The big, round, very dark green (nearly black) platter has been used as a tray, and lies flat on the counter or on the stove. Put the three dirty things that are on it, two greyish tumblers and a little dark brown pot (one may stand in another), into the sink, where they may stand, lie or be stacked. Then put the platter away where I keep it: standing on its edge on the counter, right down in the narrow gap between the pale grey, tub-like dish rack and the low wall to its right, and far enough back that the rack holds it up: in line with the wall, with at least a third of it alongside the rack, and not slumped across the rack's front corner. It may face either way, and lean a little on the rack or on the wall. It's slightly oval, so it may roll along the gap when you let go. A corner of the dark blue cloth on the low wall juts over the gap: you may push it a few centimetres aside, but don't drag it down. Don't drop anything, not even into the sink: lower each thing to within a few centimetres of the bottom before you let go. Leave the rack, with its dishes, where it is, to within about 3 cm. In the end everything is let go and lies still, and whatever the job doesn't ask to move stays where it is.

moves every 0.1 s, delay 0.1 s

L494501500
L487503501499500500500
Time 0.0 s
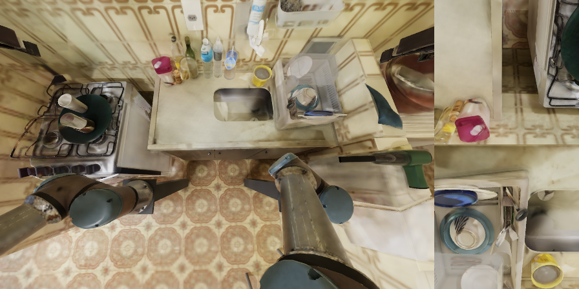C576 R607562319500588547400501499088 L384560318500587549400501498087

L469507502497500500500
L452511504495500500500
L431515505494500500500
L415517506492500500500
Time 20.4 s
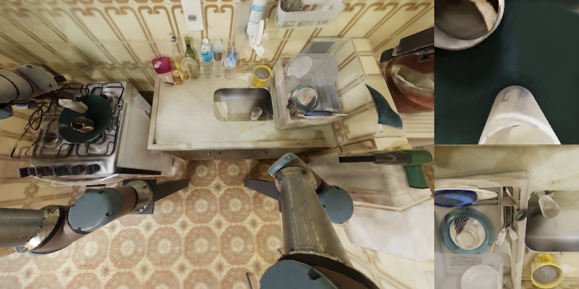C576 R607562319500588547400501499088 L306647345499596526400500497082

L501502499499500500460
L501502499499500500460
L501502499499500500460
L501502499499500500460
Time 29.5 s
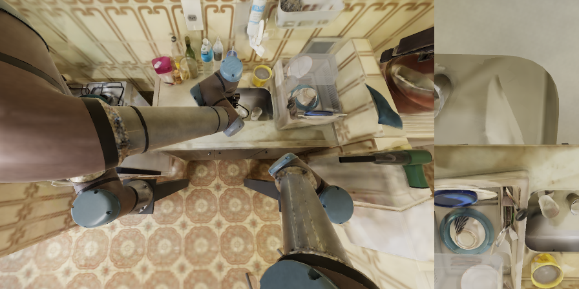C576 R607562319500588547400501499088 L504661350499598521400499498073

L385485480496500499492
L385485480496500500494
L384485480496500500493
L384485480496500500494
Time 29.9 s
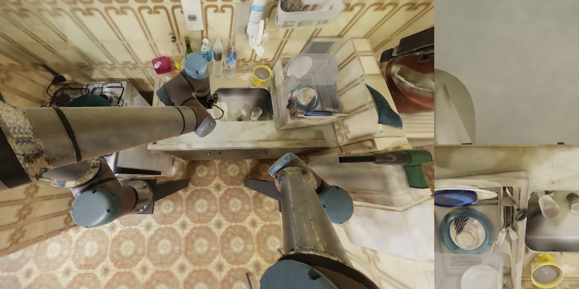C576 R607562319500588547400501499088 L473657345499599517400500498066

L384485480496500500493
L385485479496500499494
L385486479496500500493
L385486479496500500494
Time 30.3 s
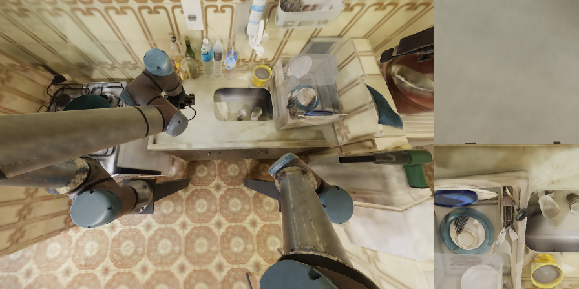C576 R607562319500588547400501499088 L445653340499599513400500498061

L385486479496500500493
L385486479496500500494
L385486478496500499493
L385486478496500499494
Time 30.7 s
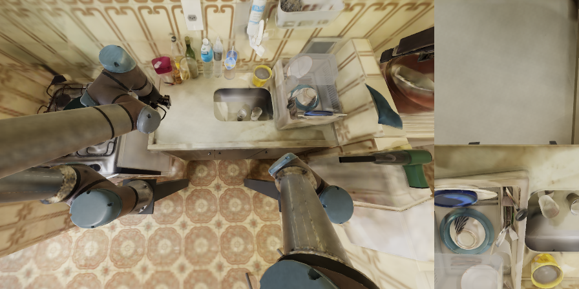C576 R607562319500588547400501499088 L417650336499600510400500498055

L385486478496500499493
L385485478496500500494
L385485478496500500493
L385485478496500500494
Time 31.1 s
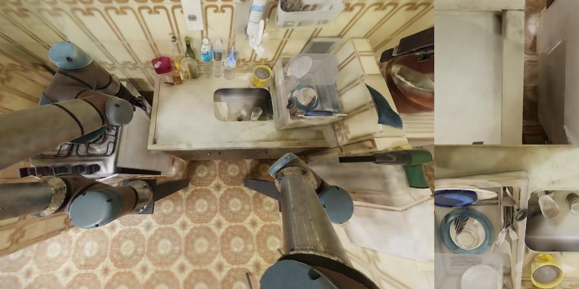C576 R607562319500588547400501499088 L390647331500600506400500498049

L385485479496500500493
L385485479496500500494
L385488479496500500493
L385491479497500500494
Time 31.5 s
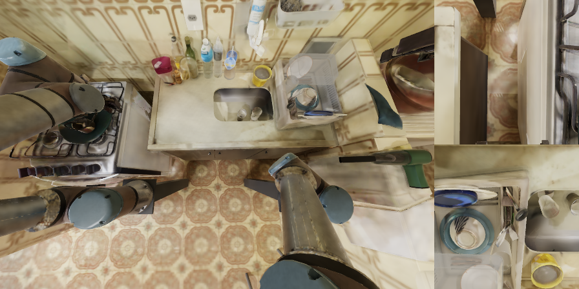C576 R607562319500588547400501499088 L365644327500600503400500498044

L385495479
L385498479498500500500
L394501480
L402504481
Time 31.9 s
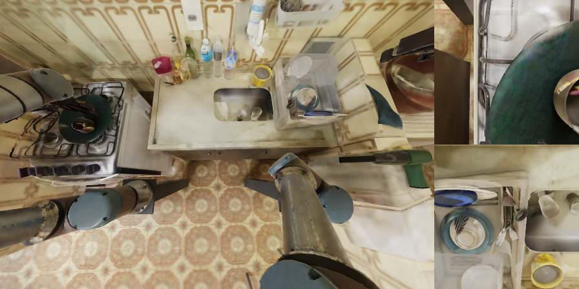C576 R607562319500588547400501499088 L335642322500600501400500498039

L420505484
L434505487
L452504490
L465503493
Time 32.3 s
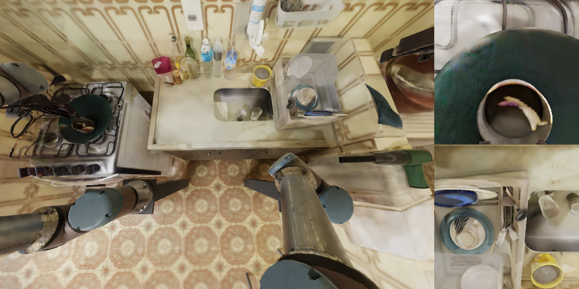C576 R607562319500588547400501499088 L316643319500600500400500498039

L476502495
L484501496
L490501497
L494500498
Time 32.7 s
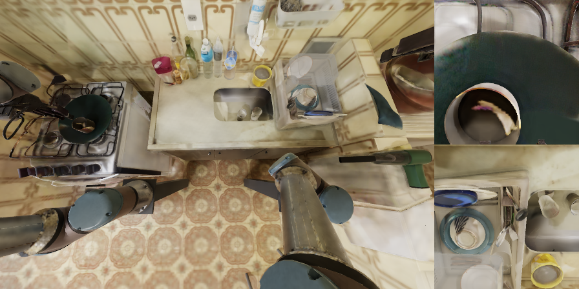C576 R607562319500588547400501499088 L311644318500600500400500498039

L496500499
L498500499
L498500499
hold
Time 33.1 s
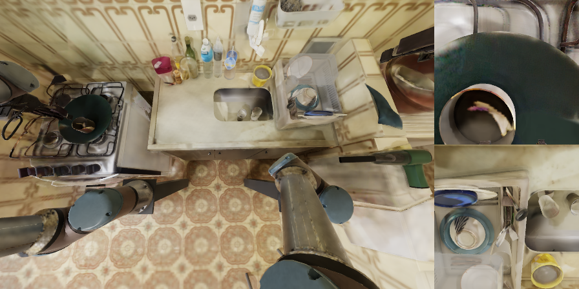C576 R607562319500588547400501499088 L310644318500600500400500498039

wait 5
L502504496
L504508492
L505519489
L505529487
L504534490
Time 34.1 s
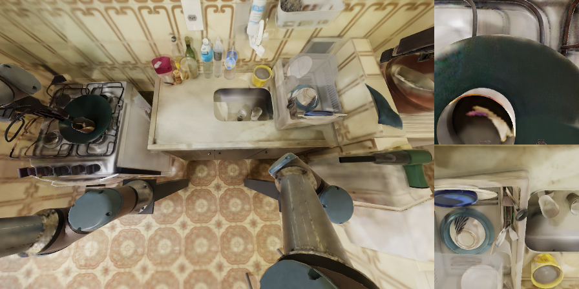C576 R607562319500588547400501499088 L310646316500600500400500498039

L503537492
L502532495
L501526497
L501519498
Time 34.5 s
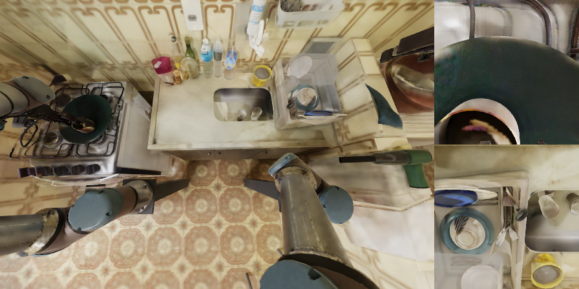C576 R607562319500588547400501499088 L311654314500600500400500498039

L501514498
L501509499500500499460
L501506499500500499460
L501504499500500499460
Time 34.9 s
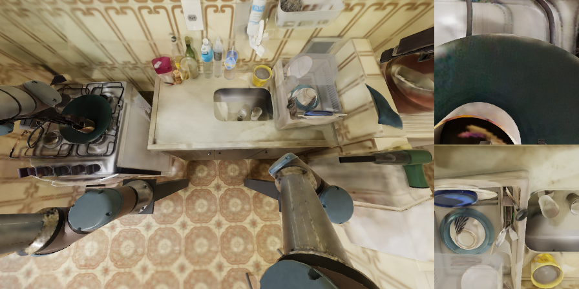C576 R607562319500588547400501499088 L311657314500600500400500498039

L501502499
L501501499500500500470
L501501499500500500486
L501501499500500500495
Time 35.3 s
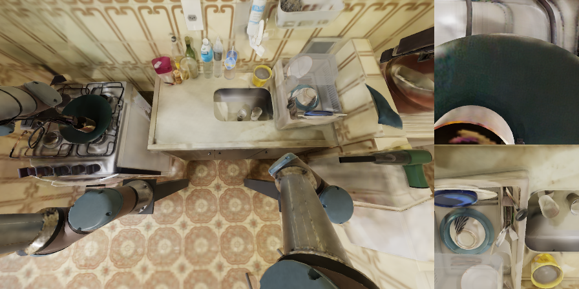C576 R607562319500588547400501499088 L311658314500600500400500498005

L501501499500500500495
L501493499499500500495
L501486499
L510475499
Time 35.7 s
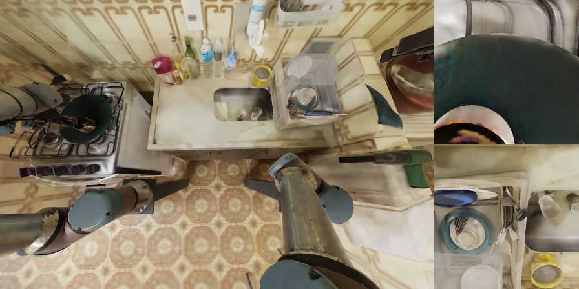C576 R607562319500588547400501499088 L311658314500600500400500498005

L517463502
L540466503
L561472503
L582481503
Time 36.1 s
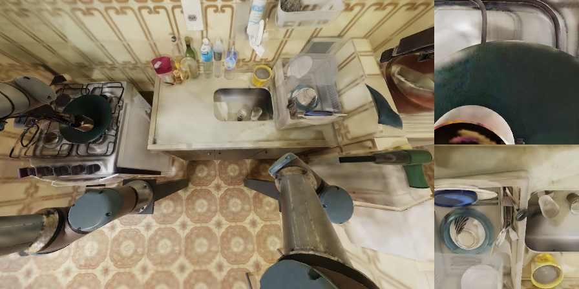C576 R607562319500588547400501499088 L317650314500600500400500498005

L596488502
L605492502
L610495502
L612497504
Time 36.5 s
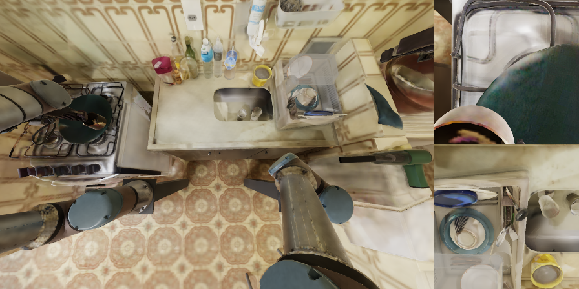C576 R607562319500588547400501499088 L337648315500600500400500498005

L614498505
L614500509
L613502512
L612505517
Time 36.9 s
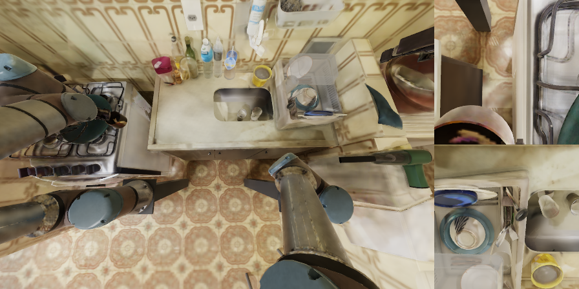C576 R607562319500588547400501499088 L364647317500600499400500498005

L612507521
L611509527
L610512530
L609513534
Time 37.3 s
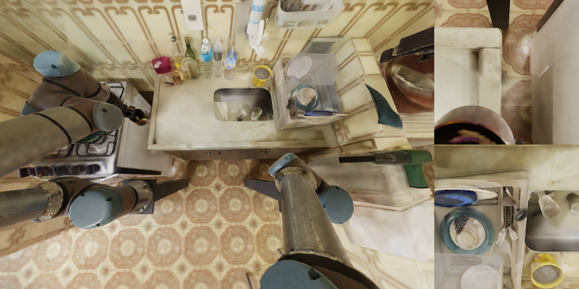C576 R607562319500588547400501499088 L391649321500600499400500498005

L609514536
L609515538
L609515538
L609515538
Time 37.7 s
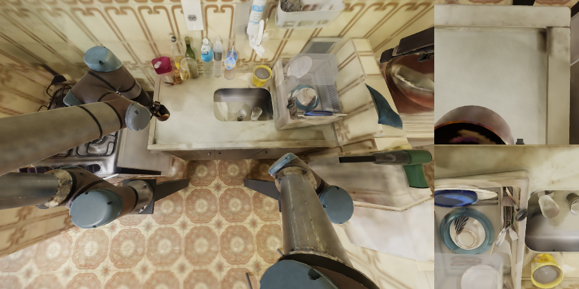C576 R607562319500588547400501499088 L417653330500600499400500498005

L609515538
L609516538
L609516539
L609516539
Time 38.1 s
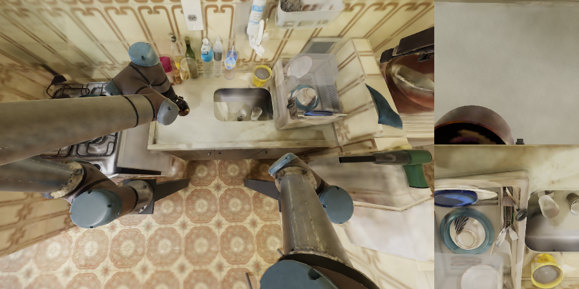C576 R607562319500588547400501499088 L443656339500600499400500498005

L609516538
L609516538
L609516538
L609516538
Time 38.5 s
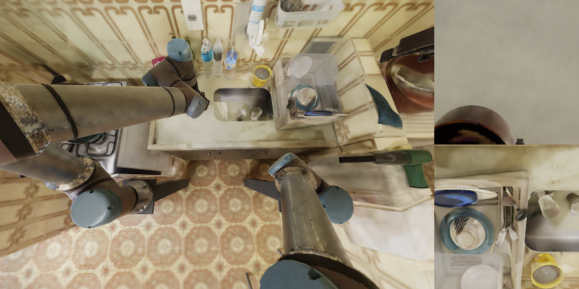C576 R607562319500588547400501499088 L472661350500600500400500498005

L608516538
L603522536
L598529534
L580547527
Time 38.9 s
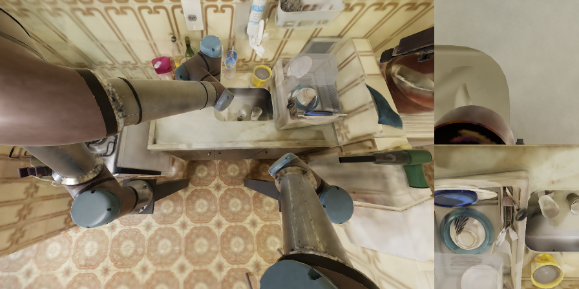C576 R607562319500588547400501499088 L494665358500600500400500498005

L563563521
L542581513
L526593508
L514592504
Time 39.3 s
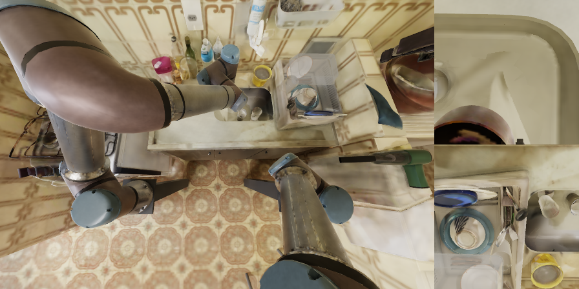C576 R607562319500588547400501499088 L511682364500600499400500498005

L507588502
L504574500
L503561500
L502546500
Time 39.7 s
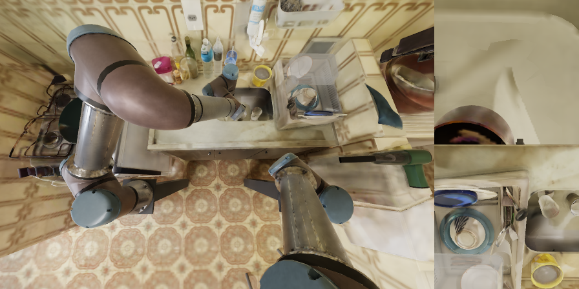C576 R607562319500588547400501499088 L512702364500600499400500498005

L502534500
L502523500
L502516500
L502509500501500500525
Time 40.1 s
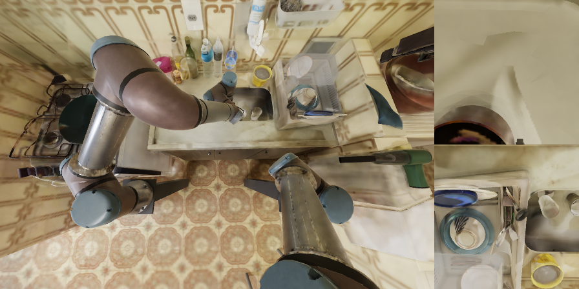C576 R607562319500588547400501499088 L512710364500600499400500498005

L502505500501500500525
L502502500501500500525
L502501500500500500525
L501500499500500500518
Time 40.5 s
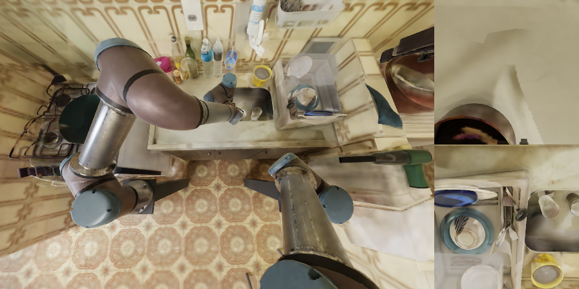C576 R607562319500588547400501499088 L513711365500600500400500498019

hold
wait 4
L500493500
L500486501
L500465501
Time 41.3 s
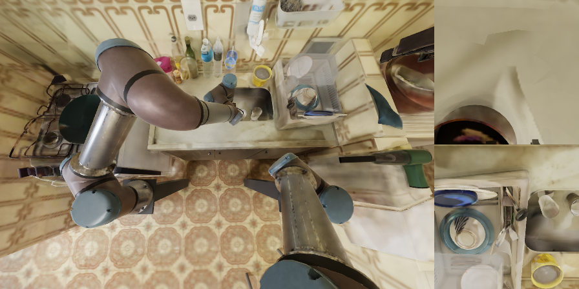C576 R607562319500588547400501499088 L513711364500600500400500498030

L501446501
L500424501
L500408501
L496398499
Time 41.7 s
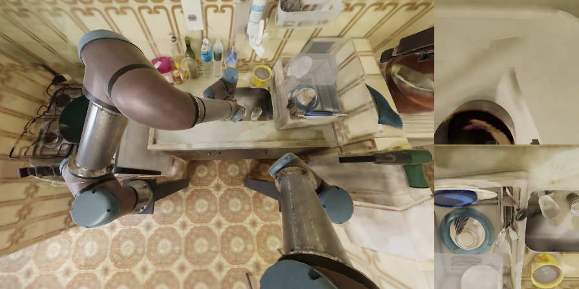C576 R607562319500588547400501499088 L513697364500600500400500498030

L492393497501502499500
L476402491502506499500
L461412486503509498500
L439429479505515497500
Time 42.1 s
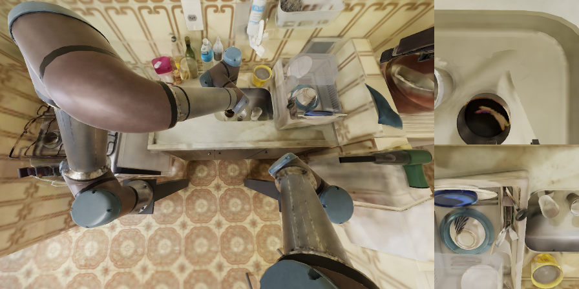C576 R607562319500588547400501499088 L510673363500600501400500501030

L422444473506519497500
L410455469507522496500
L403462466508524496500
L399465464508524496500
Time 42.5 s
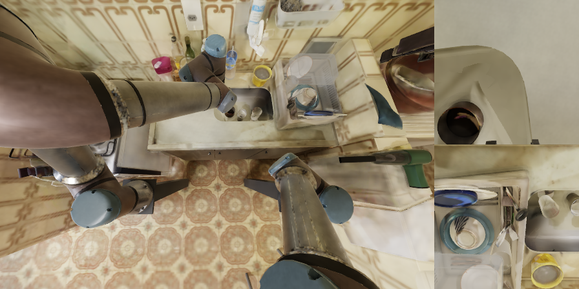C576 R607562319500588547400501499088 L492660356504600505401503517030

L397467463508525496500
L396468462509525496500
L396468462509525495500
L397469462509526495500
